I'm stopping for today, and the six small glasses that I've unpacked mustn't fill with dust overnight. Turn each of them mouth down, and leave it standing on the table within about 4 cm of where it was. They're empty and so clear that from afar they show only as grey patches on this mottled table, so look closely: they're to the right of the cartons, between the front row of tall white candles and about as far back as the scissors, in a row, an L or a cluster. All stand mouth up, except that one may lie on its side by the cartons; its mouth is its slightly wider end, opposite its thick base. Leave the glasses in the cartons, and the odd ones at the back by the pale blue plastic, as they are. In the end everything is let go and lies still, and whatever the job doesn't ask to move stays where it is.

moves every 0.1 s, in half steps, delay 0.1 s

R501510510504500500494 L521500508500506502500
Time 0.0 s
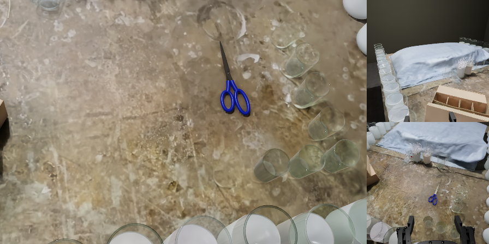C565 R600610299456558569585502553070e619621190 L387640290523526594597498476071e422651170

R502522520508502503494 L545498516498512504500
R502542538516502505500 L590496530495522506500
R503556553523502508500e472536481 L621494541495530508500
R502570562525506510500e469538483 L638494549495536510500
R504586565521508508500 L640494549495536512500e447482531
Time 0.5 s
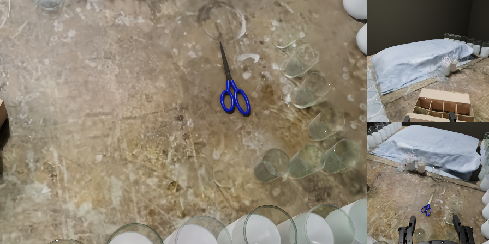C565 R602621311457544579587496549065e615628190 L409640298540531586591501458071e417650174

R500586568520510506500 L642496547495538512500e440482543
R501586572518512506500 L644498545495538512500
R497586572512514501500 L642498547497538512500
R497586572506518499500 L644498547499540514500
R492582570499522494500 L642502547499540514500
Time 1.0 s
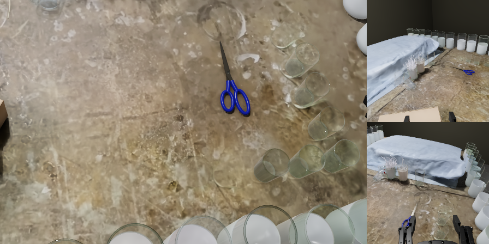C565 R604643329469533589593490536065e612637194 L445640310562539568572508431071e405646190

R490582569493526491500 L638506547501540514500
R487576573483522488500 L638506547503538514500
R487574577477516488500 L638506547505538513500
R494562586471508487500 L642508545507536511500
R498558586463502491500 L642512547509534511500
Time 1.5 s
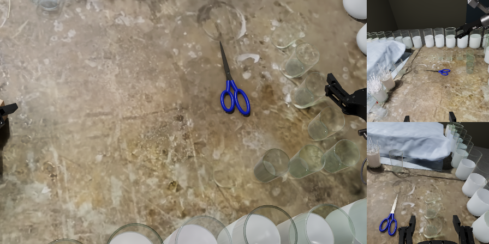C565 R604665347490552585597485521065e616639212 L480643322575547547545516412071e402645220

R506542591459492492500 L645516544513534511500
R512532591456486494500 L643518543515532511500
R522526588454484494500 L643526543515526509500
R526522587454484496500 L641532543515524509500
R525532581456486498500e451454664 L639542541513520507500
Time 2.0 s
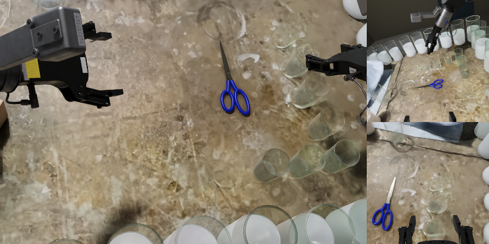C565 R604679364484581557593492536065e621627247 L515650333580549533519532407071e418645246

R521540580458486498500e424460670 L637548543510516505500
R512538565468490499500e429470636 L629556540506510505500
R505528551482494500500e441478595 L621558539504506502500
R499504530 L594548529
R499500508 L567538518
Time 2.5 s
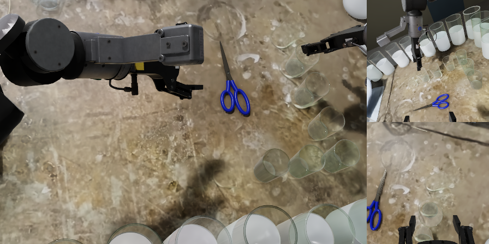C565 R607689375481591538590500544065e612622270 L543661343581550530510539408071e438645259

L533518511
L512506503e507490509
Le497492508
L498502502
L498502502
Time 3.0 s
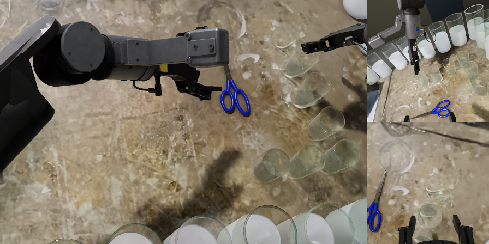C565 R607688375481591538590501543065e611623271 L549664344582550530510538408071e444643261

L498502502
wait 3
R494522495
R489546493
R489568491
R495576493
R501560494
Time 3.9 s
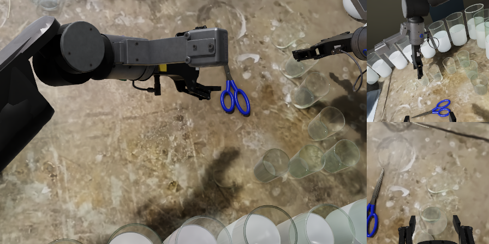C565 R606699375481590538590500544065e609626271 L549665345581550530510538408071e444643261

R500542496
R500520498
R500510498
R502504498
hold
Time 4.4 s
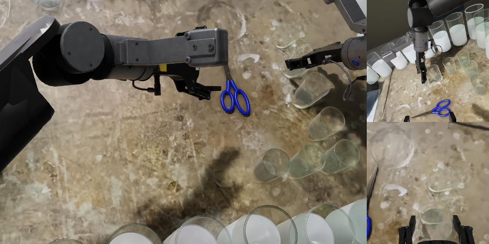C565 R605704375481591538590501544065e607628271 L549665345581550530510538408071e444643261

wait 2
R502502498500500498460
R502502498500500498460
R500500498500500500460
R502500500500502500460
R500500500500500500460
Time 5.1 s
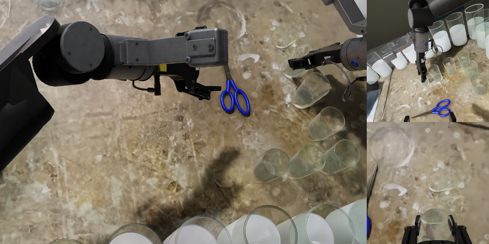C565 R606705374482591538590500543047e607628271 L549665345581550530510538408071e444643261

R500500500500500500460
R500476500
R500454500500502502490
R498406504506504517490
R497370506512508527490
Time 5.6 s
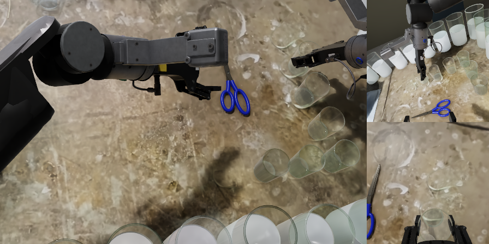C565 R604696374477589538590505542047e611627267 L549665345581550530510538408071e444643261

R475378486515514536490
R437402462516516546490
R408450433514514543490
R397482418513512537490
R382504409509510535490e480596390
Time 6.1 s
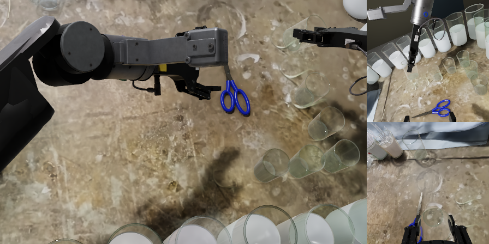C565 R587672366454569556589533533047e617633250 L549665345581550530510538408071e444643261

R378506408507510535490e453606395
R373488418507508531490
R374472428506506523490
R394458450505502514490
R415452466501500506490e475522490
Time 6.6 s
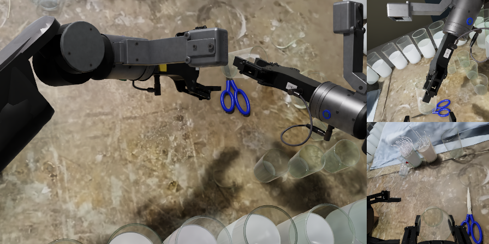C565 R560669348445556562582549529047e608651231 L549665345581550530510538408071e444643261

R445458483e504498500
R461472488
R482486496
R490490499e506496501
R498496500e508494499
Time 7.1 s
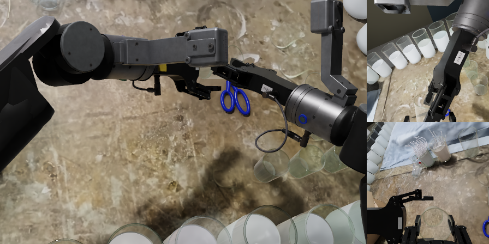C565 R550662344444555562581550529047e605654230 L549665345581550530510538408071e444643261

hold
hold
hold
hold
L506500501500502502460
L514500501500502502460
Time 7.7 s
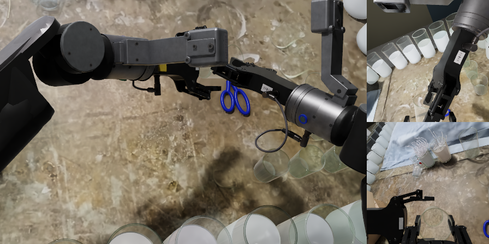C565 R550662344444555562582550529047e606653230 L549665345581550530510538408065e444643262

L514498499500502500460
L510496497500500498460
R496498500 L508496497500500498460
R496498500 L508496497500500498460
R496498500 L508496497
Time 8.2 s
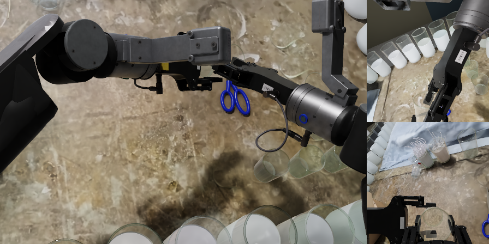C565 R550662345445555563582550529047e606653230 L550665345581551530510538408045e445643262

R496498500 L508496497
R496498498 L506496497
R494500497 L506496497
R494500497 L506496497
R494498497 L506496497
R494498497 L506496497
R494500497 L506496497
R494500497 L506496497
R494498497500498502515 L506496497
R492498497500498502515 L506496497
R501488494500498502513e533472495 L506496497
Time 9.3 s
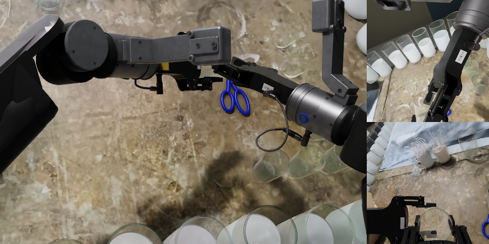C565 R549662344443554562581551529059e607652230 L550665345581550530510538408045e445642262

R517480494e545460492 L504496496
R531468487 L502500496508506503490e487484511
R539454486 L496506502513508507490e481480512
R537452489e541456486 L487512507535520517490
R533460493e547446486 L487512507554530523490
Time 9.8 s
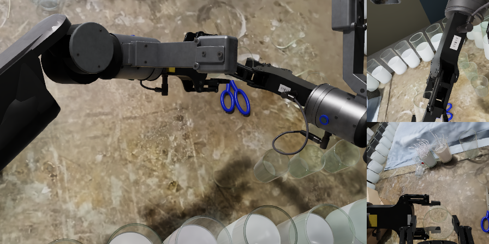C565 R554654341442554561580552529062e614646229 L552663344582549529500551414045e443639265

R522484496 L490512503573542531490
R514500501 L492504503587552534490
R508502503e525466494 L491502505591556535490
R508502503e529458493 L489504507591554535490
R510508501 L489504507589554534490
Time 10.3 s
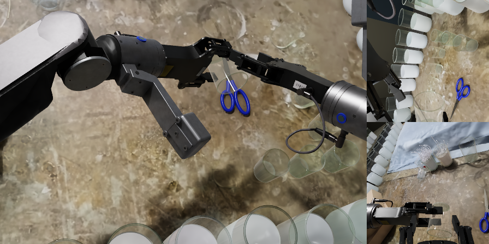C565 R556651340442554562580552530062e620638227 L552665344582549530453587484045e439629270

R508506501 L491502505589554534490
R506500505 L491500505591554535490
R504498504e520468498 L492500503591554535490
Re522464496 L489500505591554535490
R502506498 L492500503591556537490
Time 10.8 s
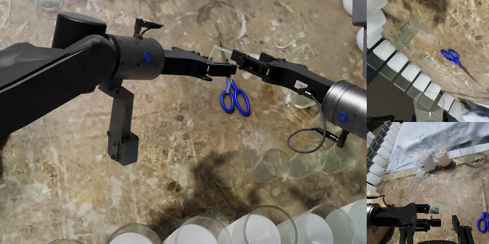C565 R557651341444555562581550529062e622635227 L551666344582549530448543573045e438617275

L496498504587554534490e503458510
L500496500585552532490e503464508
R496504502 L500496498568542524490
R492508503 L500498498556536521490
R483522506e507486507 L500496502537524513490
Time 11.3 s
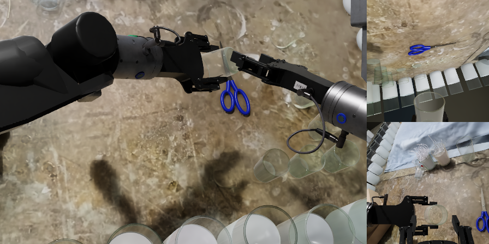C565 R556652341444555562581551529062e623633227 L550666345582550530484470594045e438607277

R477528510e507488513 L500496500521512508490
R486520505 L498496502510504503490
R494506501
R500498504 L498498504
L498498504
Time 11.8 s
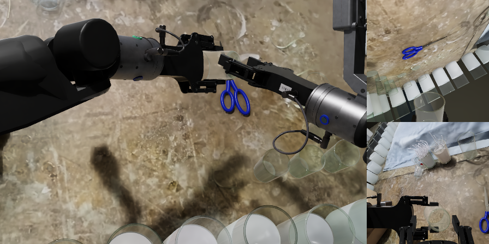C565 R554656342443555562581551529062e624632228 L550666344582550529490462592045e439605278

R500496502 L498498504
R500496502 L498498504
L498498504
hold
hold
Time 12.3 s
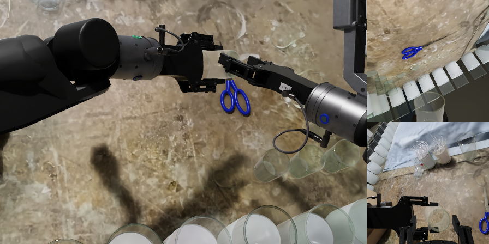C565 R554656342444555562581551529062e624632229 L550666345582550530490462592045e439605277

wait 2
R493518505501498508500
R487536513503496516500
R485544513499498512500
R483538510497500506500 L502496498
R487520505 L505498494
R494506501 L502502496
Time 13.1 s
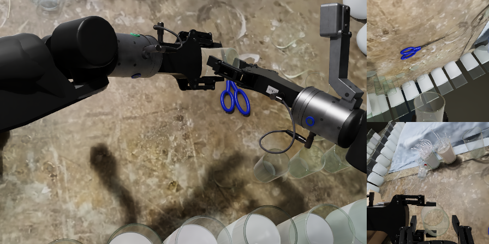C565 R550663344438549561576557531062e622634230 L550665345582549530490461592045e439605277

hold
hold
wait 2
R502500502500500500460
R502500500500500500460
R500500500500500500460
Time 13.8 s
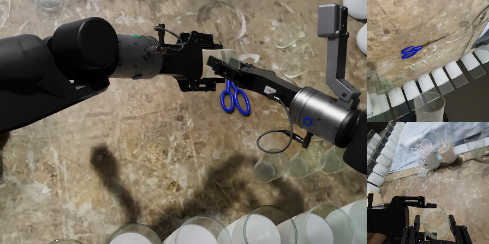C565 R550664345438549561576557531045e622635230 L550665345582550530490462592045e439605277

R496498498500500500460
R498498498500500500460
R498498498500498502460
hold
hold
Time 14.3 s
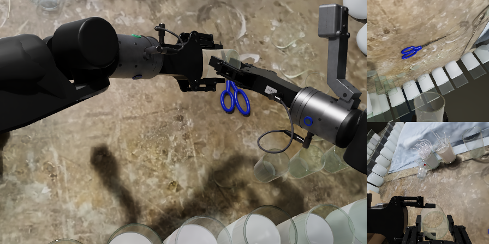C565 R550664345438549561576557531045e622635230 L550665345582550530490462592045e439605277

hold
hold
L500500500500500500527
L500500500500500500527
L500502500500500500523
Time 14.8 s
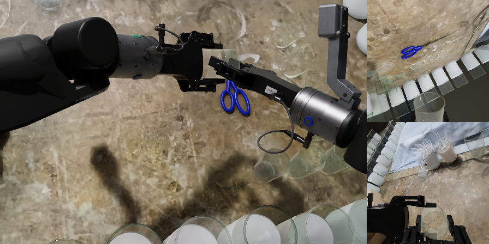C565 R550663344437549561575557532044e622635230 L550665345582549530490462592056e439605277

R508506505 L500500500500500500506
R508506505
R504502504
R502500502
R519510508
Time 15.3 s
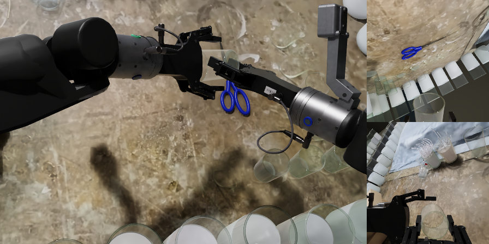C565 R550663345438549561576557532044e622634230 L550666345582550530490462592070e439605277

R537522513
R578544529498502496490
R603556540499500494490
R623544558494498481490
R628520570491494469490
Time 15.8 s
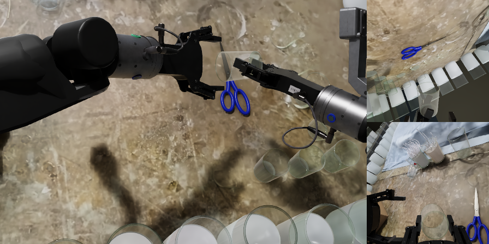C565 R569675351439554558578554532044e623630236 L550665345582550530490462592070e439605277

R627490584494492461490
R624480588494492459490
R616486587492490455490
R610496589492488453490 Le496512498
R570544567490486453490 Le496514498
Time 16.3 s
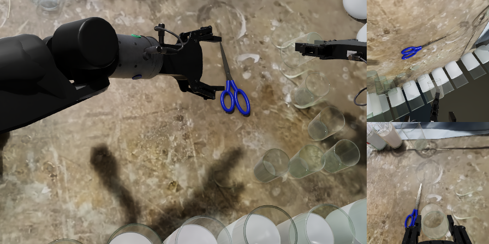C565 R598678367459578547590525536044e621622255 L550665345582550530490461592070e439605277

R534580545490488453490
R500598518491490469490 L496504502
R491592507494494483490
R496570500497498492490
R494550499
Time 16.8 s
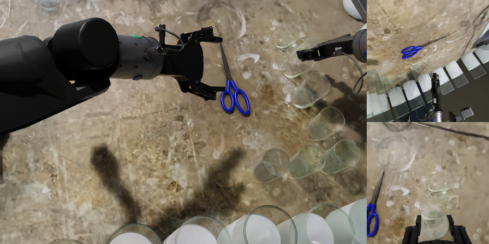C565 R606697374481590539590501543044e611624270 L550665345582549530490462592070e438606277

R498534498
R498526498
R498514498
R498506498
hold
